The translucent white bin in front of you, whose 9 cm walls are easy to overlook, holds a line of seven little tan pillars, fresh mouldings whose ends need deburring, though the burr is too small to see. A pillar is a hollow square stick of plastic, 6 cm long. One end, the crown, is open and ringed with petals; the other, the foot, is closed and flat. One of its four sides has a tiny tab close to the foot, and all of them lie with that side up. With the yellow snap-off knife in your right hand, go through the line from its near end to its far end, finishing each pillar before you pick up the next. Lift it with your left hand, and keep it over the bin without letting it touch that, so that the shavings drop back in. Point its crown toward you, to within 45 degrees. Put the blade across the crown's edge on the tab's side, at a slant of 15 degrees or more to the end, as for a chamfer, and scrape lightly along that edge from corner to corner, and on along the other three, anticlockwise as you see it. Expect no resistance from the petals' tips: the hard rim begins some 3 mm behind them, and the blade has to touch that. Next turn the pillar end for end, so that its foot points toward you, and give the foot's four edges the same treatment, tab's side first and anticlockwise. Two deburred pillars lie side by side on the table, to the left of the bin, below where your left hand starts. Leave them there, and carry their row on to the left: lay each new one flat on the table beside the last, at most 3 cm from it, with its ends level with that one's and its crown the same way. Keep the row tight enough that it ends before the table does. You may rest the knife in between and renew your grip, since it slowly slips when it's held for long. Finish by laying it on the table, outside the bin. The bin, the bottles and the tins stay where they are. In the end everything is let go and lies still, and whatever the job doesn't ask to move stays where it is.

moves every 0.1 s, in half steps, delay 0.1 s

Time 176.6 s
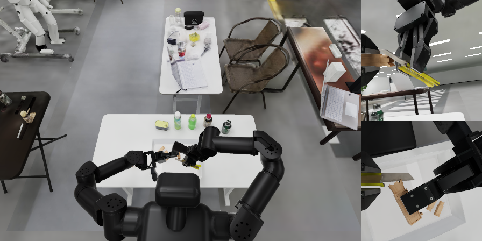C557 R510786363468594513529497596023e596697336 L501780375597480516517597519017e393747319

R507516504
R507516504
R506518506503496502490
R504520509507492507490
R504520505513486513490
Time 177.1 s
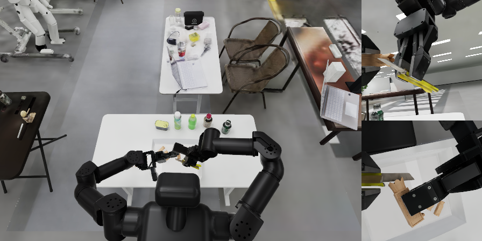C557 R510790365465593515525494597023e598700335 L501780375597480516517597519017e393747319

R503518499519482519490
R500520486518478521490
R501522487516478519490
R502520489515478521490
R504520493515478521490
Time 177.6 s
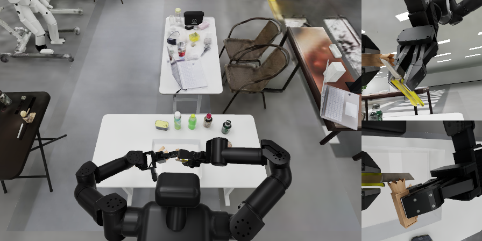C557 R509792367445580524508476597023e608707328 L501780374597480516517597519017e393747319

R505518496516480519490
R504518500516480519490
R502516504516478519490
R504516505517478518490
R500512507519480519490
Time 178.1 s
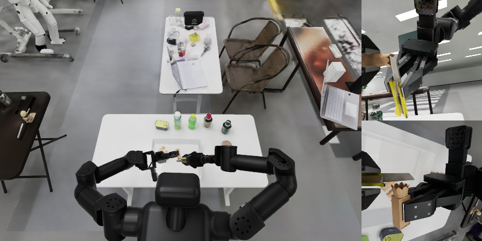C557 R508793370426563525494458590023e614713322 L501780374597480516517597519017e393747319

R499512509516480519490
R502514504507488511490
R499512502506492506490
R490504501508488510490
R492504505506490509490
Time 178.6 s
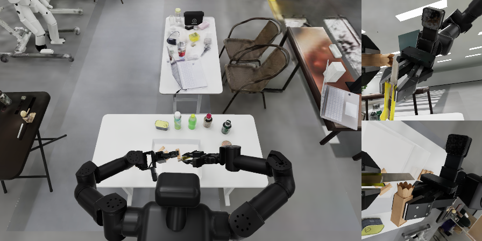C557 R507793373416550522489446584023e613718321 L501780374597480516517597519017e393747319

R496504502
R494500501
R494498501
R496498500
R494498499
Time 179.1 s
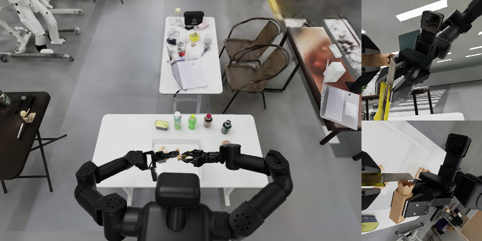C557 R507793374416549521488445583023e612720323 L501780374597480516517597519017e393747319

R493496500
R494496501
R497496501
R497496501
R497496501
R497496501
R497496501
R497498501
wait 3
R502498501
R506496501
R511496502
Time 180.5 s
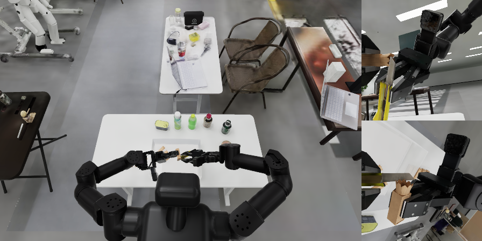C557 R506793374415549520488445583023e612719323 L501780374597480516517597519017e393747319

R516496505
R517498506
R519500507
R524500508500502493490
R526498507498500485490
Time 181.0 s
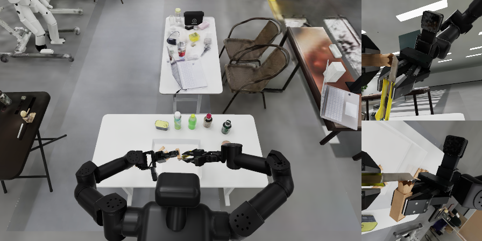C557 R509792374416550519487446583023e613718322 L501780375597480516517597519017e393747319

R524500496497500475490
R521500489498500466490
R518496483497498463490
R516494482494496464490
R513492487494496464490
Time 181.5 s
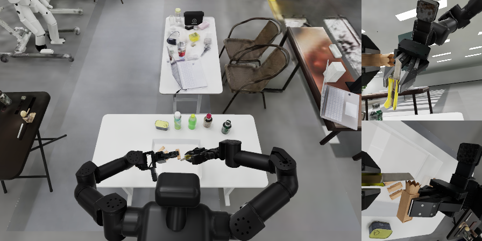C557 R513791373433572517473454585023e613709323 L501781374597480516517597518017e393747319

R509490489495496462490
R506486494495496462490
R503484499497496463490
R500486504498496468490
R497490505498496473490
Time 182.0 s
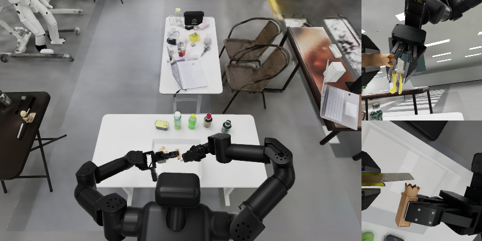C557 R515787372458590513459468586023e605698329 L501781374597480516517597518017e393747319

R499498506499498483490
R499502506500498493490
R502508504
R502508504
R502510504
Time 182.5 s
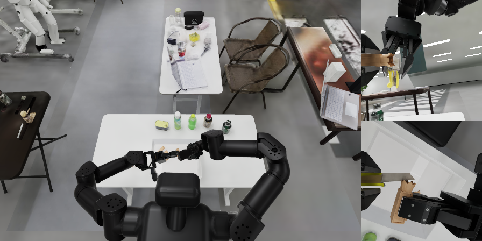C557 R513786374464593512456472585023e600694332 L501780375597480516517597519017e393747319

R505508503
R505508503
R506506501
R506506501
R506506501
R506506501
R506506501
R506506501
R504504500
R503502502
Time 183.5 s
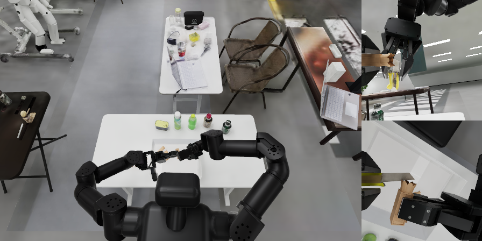C557 R513787374464593512456472585023e600695333 L501780374597480516517597519017e393747319

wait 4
R500496500
R498492499499502502490
R498488499
R496482500
R494478499 L497504501
R493478500 L497504501
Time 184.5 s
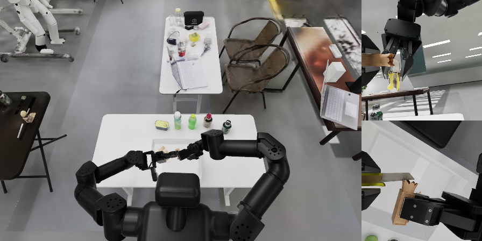C557 R514786373465593511457473586023e600694332 L501780374597480516517597519017e393747319

R494480499497502505490 L499504502
R493482496491504506490 L499504502
R497494489481510512490
R503504480472514515490
R506512475466516517490
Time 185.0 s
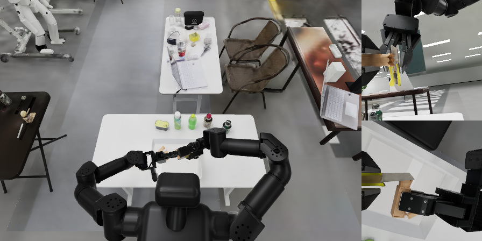C557 R513783371459591502464481592023e602696331 L501781374597480516517597518017e393747319

R503514473465514518490 L498498503
R500512474465514518490 L498498503
R497512475466516517490 L498498503
R493510477466516517490 L498498503
R492510479466514517490 L498498503
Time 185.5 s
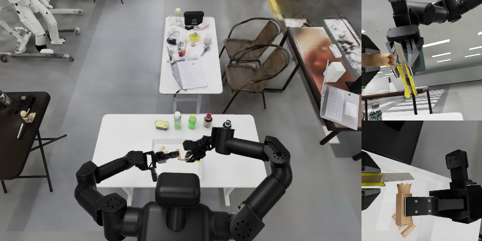C557 R513786366444581483479506598023e606703330 L501781374597480516517597518017e393747319

R493510481466514517490
R490508482466514517490
R489508484465514518490
R489506484465514518490
R493508489470512514490
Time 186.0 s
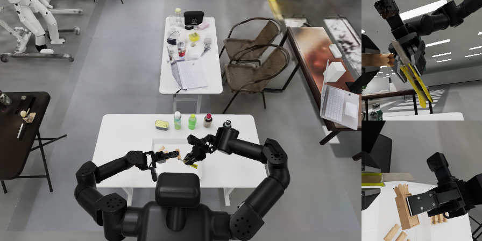C557 R511788363430564470489532594023e606710330 L501781374597480516517597519017e393747319

R493506493476510511490
R494502499489504507490
R496502500
R494498501
R494500501
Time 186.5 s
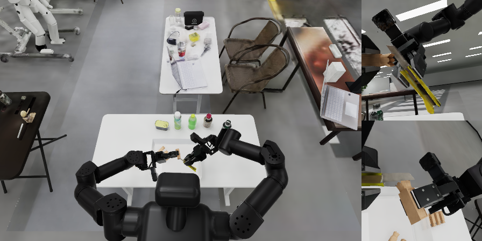C557 R511789364426558467491540591023e606714330 L500781374597480516517597519017e393747319

R497498501
hold
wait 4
R494500499
R489502498
R488504497
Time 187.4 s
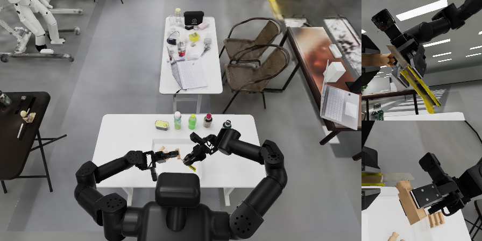C557 R510789363425558466491541591023e605714330 L500780374597480516517597519017e393747318

R487504499
R487504499
R487502499
R487504499
R484504499
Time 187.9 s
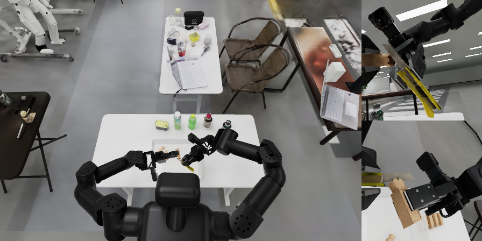C557 R507790363425558466491541591023e604715331 L500780374597480516517597519017e393747319

R490500489
R495496478
R501490468 L496502502
R505488465 L496502502
R506494475 L496502502
